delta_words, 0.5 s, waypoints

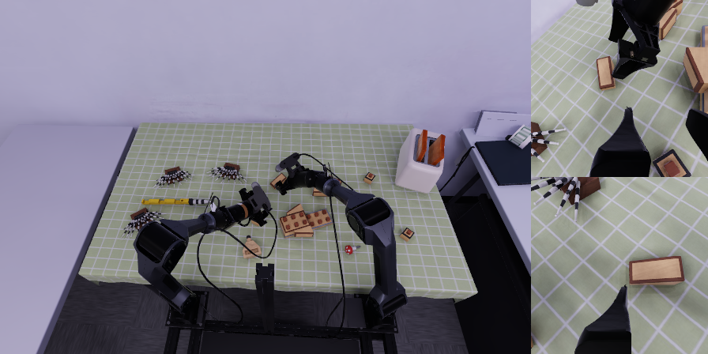R 58 959 650, -40 77 50, 78 0 62, 85. L -26 921 527, 54 61 58, 53 29 -80, 54. Camera 1016, -2 82 57, 100 2 0

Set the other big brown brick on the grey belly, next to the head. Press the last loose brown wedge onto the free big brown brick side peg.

R right 121 up 37 near 17 tipnear 6 ccw 15 tipright 8 open 1 L left 6 down 15 away 119 tipnear 18 ccw 15 tipleft 13 close 1
